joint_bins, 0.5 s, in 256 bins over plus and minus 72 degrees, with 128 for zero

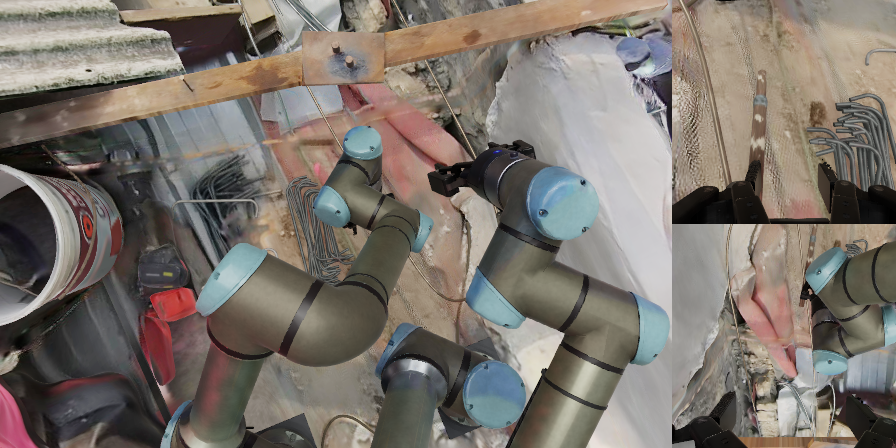R joints 45 -127 110 -94 -71 -40, 372 -272 529, 47 0 -88, 1 100 1, 87. L joints 41 -50 100 -125 -102 -41, 413 -148 16, -35 8 -94, 11 99 4, 50. Camera 172 21 1499, 18 -7 -98, -37 -93 0

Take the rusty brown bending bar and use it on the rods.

128 128 128 128 128 128 254 127 138 118 132 124 129 146
